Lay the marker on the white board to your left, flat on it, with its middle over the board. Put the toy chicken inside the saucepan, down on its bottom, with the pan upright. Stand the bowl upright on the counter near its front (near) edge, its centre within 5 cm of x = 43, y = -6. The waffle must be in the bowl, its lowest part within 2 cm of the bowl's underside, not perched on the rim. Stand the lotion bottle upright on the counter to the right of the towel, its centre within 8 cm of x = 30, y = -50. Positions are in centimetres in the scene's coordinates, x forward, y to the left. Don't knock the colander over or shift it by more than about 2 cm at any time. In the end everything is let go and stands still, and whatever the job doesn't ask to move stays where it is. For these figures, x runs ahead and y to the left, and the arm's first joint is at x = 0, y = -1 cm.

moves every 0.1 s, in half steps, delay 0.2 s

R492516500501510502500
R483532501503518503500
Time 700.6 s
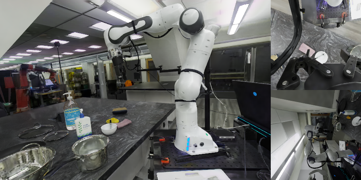C508 R479518473521598499480503402089e575446427

R466564503506536508500
R449590504509550511500
R436616505510564515500
R431630503512574516500
R429636503512578518460
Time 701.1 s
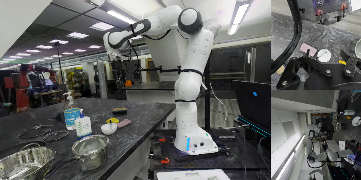C508 R475526473518598499464506407089e573446427

R429636503512580518460
R429634503512580518460
R428632505514580518460
R428632505514580518470
R428630505512580518480
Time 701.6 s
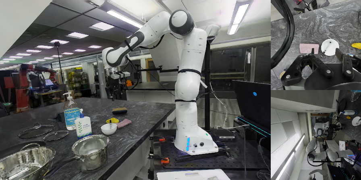C508 R463551475508600502425508434060e562446429

R435622509512574516491
R440614512512568516500
R452604516511552511500
R463594515508538508500
R475580514507524506500
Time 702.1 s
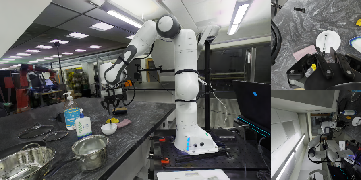C508 R451574475501600507403502474036e547448433

R481568516505514504500
R486548515503506503500
R488534513
R490516514
R489506511
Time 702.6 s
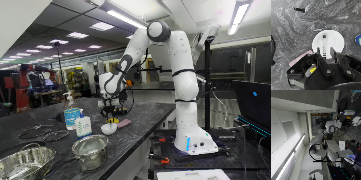C508 R448589475500600509401501486036e536452436

R489500511
R489498509
R489498509
R491498510
R492500508
R494500507
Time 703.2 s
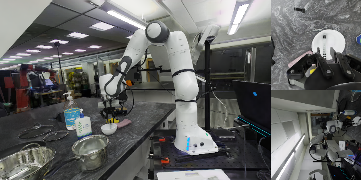C508 R448590476499600509401501487036e535453436

R495502503
hold
hold
hold
hold
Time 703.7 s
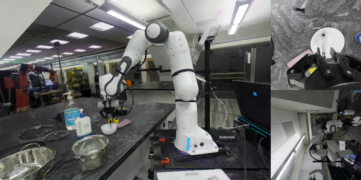C508 R447590477499599510401500487036e534453437

hold
R501520502
R499542504500498500500
R498560506500496500500
R498572506501494498500
R498562506
R498548506
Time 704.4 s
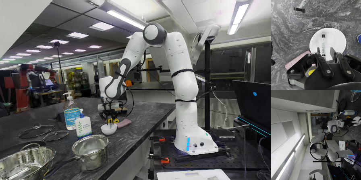C508 R446595477498599510401500487036e531455438

R496526507
R496510507
R498500506
R498496506
R501498504
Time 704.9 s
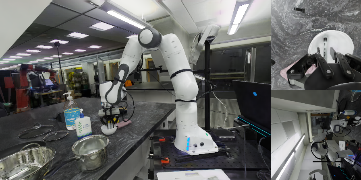C508 R446603478499599510401501485036e526458440

R503498505
R503498503500498500464
R503498503500498500464
R502498501500498500467
R502498501500498500478
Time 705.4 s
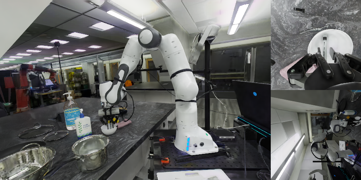C508 R446603478499599510401500485028e525458440

R501498498500498500488
R501498498500500500489
R501498498500500500489
R501498498500500500489
hold
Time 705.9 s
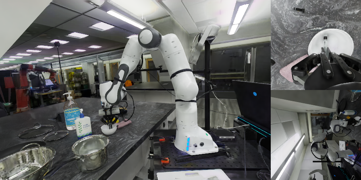C508 R446602478499599510401501484011e526458440

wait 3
R501476498
R501452498
R502420499
R507396496
R515398483497498497490
R520408472497496495490
R536444437494490492490
R549474406490484491490
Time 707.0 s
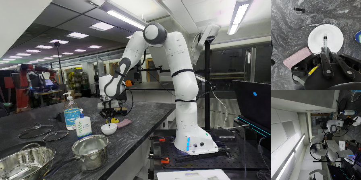C508 R444589479497599512401499483011e533454437

R567496363487474488490
R579504335485468486490
R590504319485464486490
R595500315485462486490
R600498318485462486490
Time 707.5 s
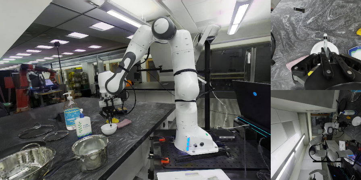C508 R451586461500600508405503469011e542450432

R605496324486462484490
R608496329488462484490
R609496333488462484490
R614496337487462486490
R617498340487462486490
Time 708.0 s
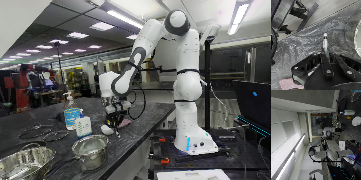C508 R466587427507600501417507445011e552447425

R625498348487462486490
R632498354488460484490
R643498366488460484490
R649498375488460484490
R658498386487462486490
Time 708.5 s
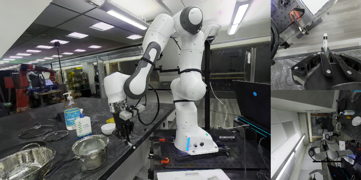C508 R486589397516599497435508424011e562446421

R664498396487462486490
R669500402489462487490
R667500405489460487490
R654522410489460487490
R639544412489462487490
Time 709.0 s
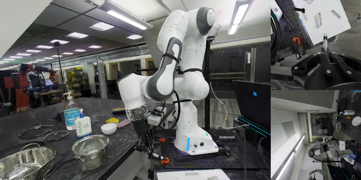C508 R513590374525597495458506410011e571446421

R609574422489466487490
R582598427491468487490
R558608439493474488490
R547606443494478486490
R532596451496488486490
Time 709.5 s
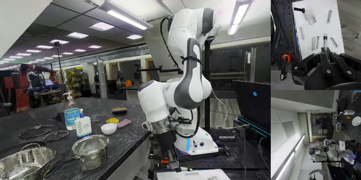C508 R535598360530595496482502402011e569446417

R522586458497494489490
R515568467498500491490
R513554475498502493490
R510534478497502495490
R510520480
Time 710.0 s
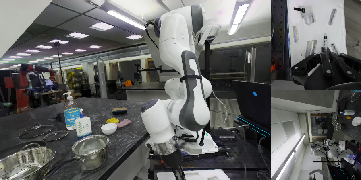C508 R539613356534594498491501400011e550450403

R507510481
R507506483
R507504483
R508504486
R508506488
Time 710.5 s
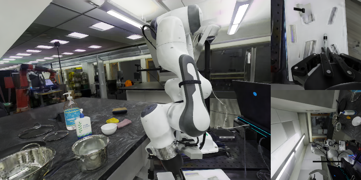C508 R539616355535594497491501400011e546452400

R504504493
R501504496
hold
hold
hold
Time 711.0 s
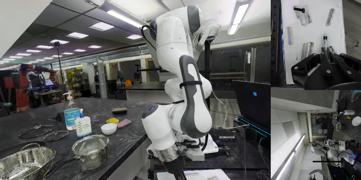C508 R541616353536593496490500400011e545452398

hold
hold
hold
hold
R499504502
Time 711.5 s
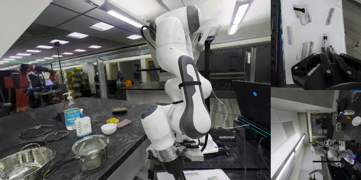C508 R540616353536593496490500401011e544453398

R499510504
R499510504
R499508502
R499506502
hold
R498502499501500498518
R498502499501500498518
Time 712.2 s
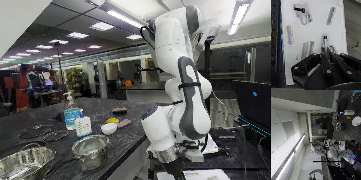C508 R540617353536593496490500401011e543453398

R500502500501500498518
R500502500501500498509
hold
hold
hold
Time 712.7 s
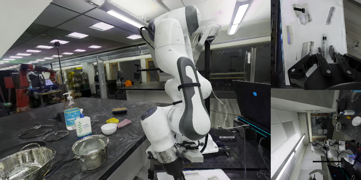C508 R540618353537593496490500401030e543453398

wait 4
R502474501
R502450501
R499402504500506500500
R491362510499514502500
R478340519497528503500
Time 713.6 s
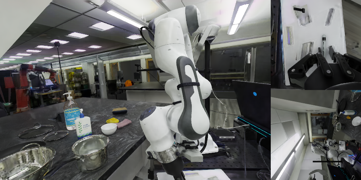C508 R541616352538592496490500401030e545453400

R469334531496538507500
R444362536496546507500
R421392536496550507500
R386426529495554503540
R359450523496558499540
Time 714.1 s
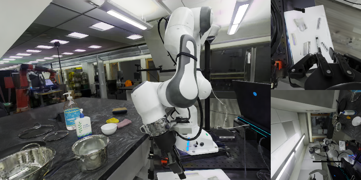C508 R533592352538592486473496404030e567446416

R338464515495560496540
R324468505496560493540
R320472500494560492537
R316476497494560490528
R317478509494562490518
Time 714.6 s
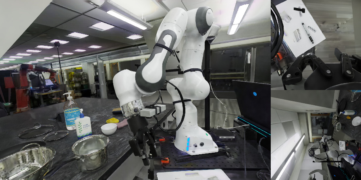C508 R505581355527591468441489420066e568446421

R317476522493566490509
R328474550490570491500
R341468572490574493500
R366464602488574492500
R385462622487572494500
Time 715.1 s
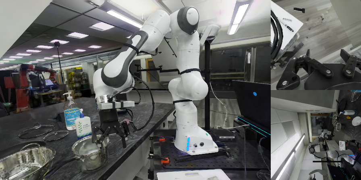C508 R471575363514588454414488450089e554447419

R409460639489568495500
R428458648489566495500
R439454651487564494500
R446448651487564494500
R448444650485564494500
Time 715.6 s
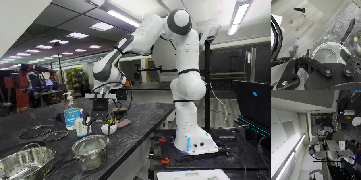C508 R450571391495585447401488491089e551447424

R447444647485562496500
R445444647483562495500
R441446645483562495500
R436448646483562495500
R430452647483562495500
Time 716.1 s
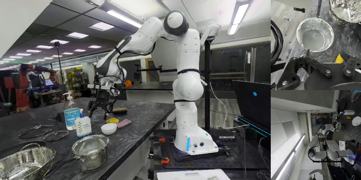C508 R439563424474582448405489530089e553447429

R428458640483558495500
R427464635483556493500
R429472619483550493500
R431480605485546494500
R432510581485542496500
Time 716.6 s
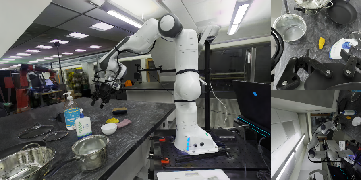C508 R429555455457579456423492563089e549448433

R430538564487542496500
R430570535488534497500
R429592516493528496500
R435590496495518496500
R438580483498512499500
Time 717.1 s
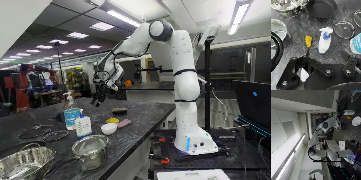C508 R420558470448577462439499579089e539451436

R450556480499506502500
R459536482
R468514487
R476502489
R480496490
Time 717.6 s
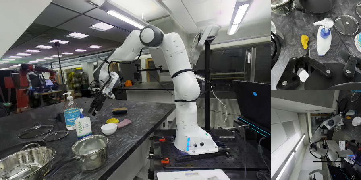C508 R414572470448577463443501582089e528456438

R482494489
R484496489
R485496487
R487498488
R492500492
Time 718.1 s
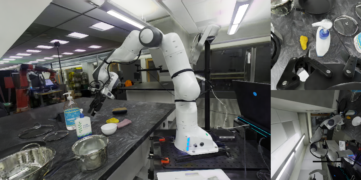C508 R412572470447577463443501582089e527457438

R497500495
hold
hold
hold
R493516494
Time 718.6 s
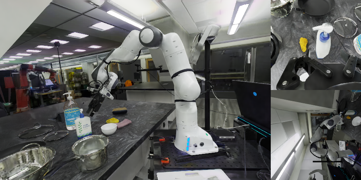C508 R410572468446576464444500583089e527457437

R484530489
R472546480
R463556477501498498500
R458554478
R460550480
R466536488
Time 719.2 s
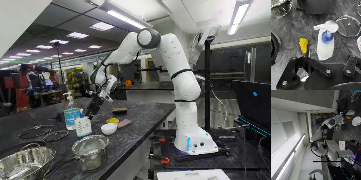C508 R408578465447576464445501583089e523459437

R472524494
R482512499
R487502503
R491498502
R493496502
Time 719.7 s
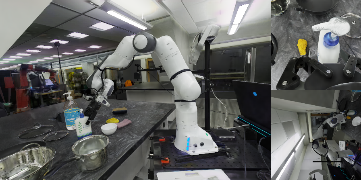C508 R404584463448577463445502583089e517463437

R494496500
R496498501
R496498501501496502460
R498500501502498501460
R498500499500498500460
R500500500500498500460
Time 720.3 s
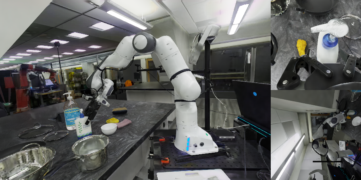C508 R403584463447577464444501583081e517463437

R500500500500498500460
R500500500500500500460
R502500499500500500460
R502500499500500500460
R502500499500500500460
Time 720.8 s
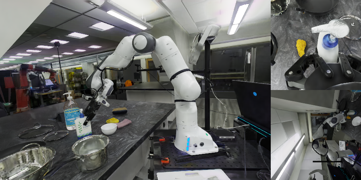C508 R403584463447577464443500583046e517463437

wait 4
R504480501
R505460504
R520438516500484500490
R536418529498470499490
R564398553496450499490
R587388576496436501490
R611392595496426501490
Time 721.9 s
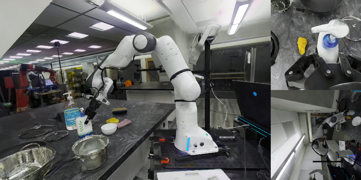C508 R405581464451578460436499577046e518463439

R622402605496420501490
R627420604496418499490
R625434603499416498490
R622458605499416496490
R620476606500414494490
